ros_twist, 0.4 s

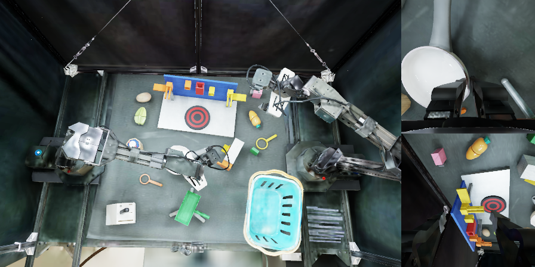R 193 -234 252, 29 33 -90, -92 34 -17, 62. L -39 33 57, 15 13 -98, -80 -57 -19, 4. Camera -192 -20 1043, 30 0 -95, 3 -100 1

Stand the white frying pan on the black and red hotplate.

right_twist: {linear: {x: -0.022, y: -0.044, z: -0.101}, angular: {x: -0.51, y: -0.06, z: 1.11}}
right_gripper: {position: 0.062}
left_twist: {linear: {x: 0.221, y: -0.014, z: 0.018}, angular: {x: 0.02, y: 0.01, z: -1.07}}
left_gripper: {position: 0.000}
